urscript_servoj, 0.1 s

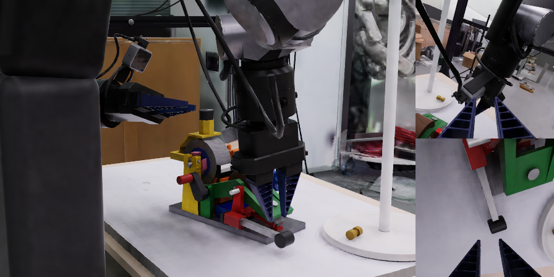R joints -33 -47 61 -114 -35 77 -112, 265 -163 73, 11 8 -99, 99 3 12, 25. L joints 25 27 -34 -101 -32 -43 41, 184 -15 231, 55 -83 11, -80 -48 35, 25. Camera -261 -909 385, 47 86 -21, 88 -48 0
servoj([-0.5784, -0.8282, 1.0734, -1.9834, -0.6037, 1.3393, -1.9567]) # right
rq_move(193) # right
servoj([0.4281, 0.4791, -0.6015, -1.7564, -0.5510, -0.7553, 0.7095]) # left
rq_move(194) # left

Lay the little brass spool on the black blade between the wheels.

servoj([-0.5390, -0.8543, 1.0664, -2.0187, -0.5603, 1.3331, -1.9020]) # right
rq_move(191) # right
servoj([0.3959, 0.4622, -0.5855, -1.7258, -0.5269, -0.7857, 0.6982]) # left
rq_move(191) # left
